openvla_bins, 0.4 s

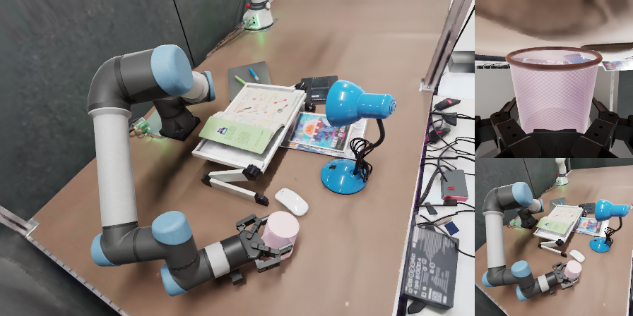R 111 192 679, 92 -32 25, -40 -62 68, 81. Camera 729, -20 -66 -72

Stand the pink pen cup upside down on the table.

128 129 128 128 128 128 255
